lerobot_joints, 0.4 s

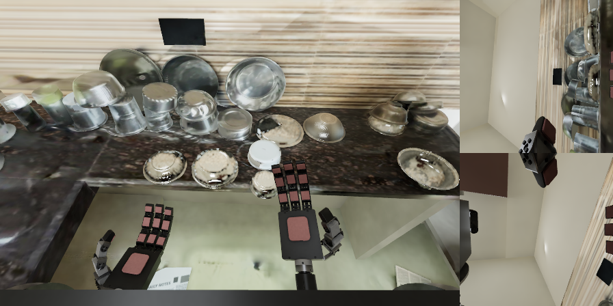R joints 91 -91 -131 -69 59 -51 105, 388 -202 182, 43 -60 67, 68 71 20, 110, tips -34 85 168, 48 203 221, 45 231 197, 44 249 165. L joints 118 88 99 92 -43 2 45, 376 318 50, 72 68 13, -69 72 1, 117, tips -33 -91 164, 57 -218 211, 52 -243 185, 48 -261 153. Torso joints 76. Base. Camera 110 1 685, 66 1 -75, 0 -100 -1
{"right_j1.pos": 90.8, "right_j2.pos": -90.7, "right_j3.pos": -131.2, "right_j4.pos": -69.2, "right_j5.pos": 58.9, "right_j6.pos": -51.3, "right_j7.pos": 105.3, "right_grip.pos": 94, "right_thumb_x.pos": -34.1, "right_thumb_y.pos": 85.2, "right_thumb_z.pos": 168.0, "right_index_x.pos": 48.3, "right_index_y.pos": 203.2, "right_index_z.pos": 221.4, "right_middle_x.pos": 44.8, "right_middle_y.pos": 230.5, "right_middle_z.pos": 197.1, "right_ring_x.pos": 43.8, "right_ring_y.pos": 249.0, "right_ring_z.pos": 165.1, "left_j1.pos": 117.5, "left_j2.pos": 88.1, "left_j3.pos": 98.6, "left_j4.pos": 92.3, "left_j5.pos": -43.4, "left_j6.pos": 1.5, "left_j7.pos": 45.4, "left_grip.pos": 96, "left_thumb_x.pos": -33.3, "left_thumb_y.pos": -91.4, "left_thumb_z.pos": 164.1, "left_index_x.pos": 56.9, "left_index_y.pos": -217.9, "left_index_z.pos": 211.3, "left_middle_x.pos": 51.8, "left_middle_y.pos": -242.6, "left_middle_z.pos": 184.5, "left_ring_x.pos": 48.3, "left_ring_y.pos": -260.8, "left_ring_z.pos": 152.6, "t1.pos": 76.1, "forward.pos": 0.0, "left.pos": 0.0, "turn_left.pos": 0.0}

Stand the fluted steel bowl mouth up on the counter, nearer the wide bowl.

{"right_j1.pos": 93.3, "right_j2.pos": -95.3, "right_j3.pos": -127.0, "right_j4.pos": -76.8, "right_j5.pos": 60.0, "right_j6.pos": -45.4, "right_j7.pos": 83.0, "right_grip.pos": 94, "right_thumb_x.pos": -34.5, "right_thumb_y.pos": 84.8, "right_thumb_z.pos": 168.3, "right_index_x.pos": 48.5, "right_index_y.pos": 203.2, "right_index_z.pos": 221.3, "right_middle_x.pos": 44.4, "right_middle_y.pos": 230.4, "right_middle_z.pos": 197.0, "right_ring_x.pos": 43.5, "right_ring_y.pos": 248.9, "right_ring_z.pos": 165.0, "left_j1.pos": 117.5, "left_j2.pos": 88.1, "left_j3.pos": 98.6, "left_j4.pos": 92.3, "left_j5.pos": -43.4, "left_j6.pos": 1.5, "left_j7.pos": 45.4, "left_grip.pos": 96, "left_thumb_x.pos": -33.3, "left_thumb_y.pos": -91.3, "left_thumb_z.pos": 164.2, "left_index_x.pos": 57.5, "left_index_y.pos": -217.8, "left_index_z.pos": 211.2, "left_middle_x.pos": 51.9, "left_middle_y.pos": -242.3, "left_middle_z.pos": 184.3, "left_ring_x.pos": 49.1, "left_ring_y.pos": -260.9, "left_ring_z.pos": 152.5, "t1.pos": 76.1, "forward.pos": 0.0, "left.pos": 0.0, "turn_left.pos": 0.0}
